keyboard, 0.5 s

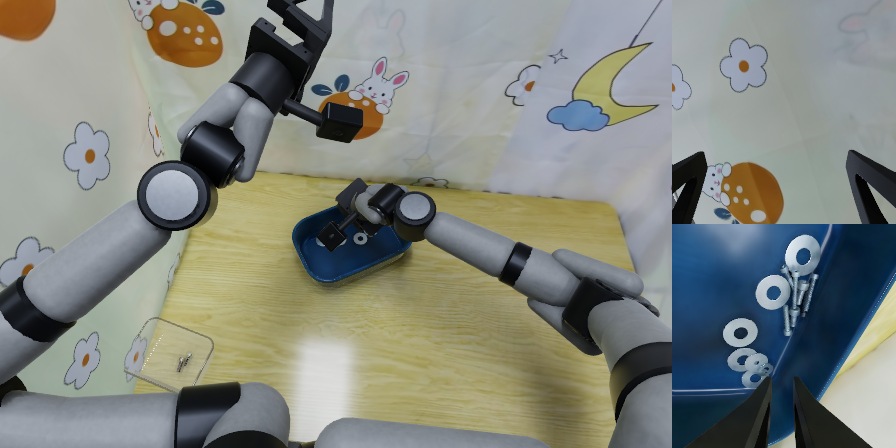R 43 740 487, -14 93 34, -68 -34 65, 14. L -27 283 449, 46 -8 88, -32 91 25, 89. Camera 830, 0 84 54, 100 0 0

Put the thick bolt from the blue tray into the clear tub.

R> a1 f14 w6 x1 L> x1
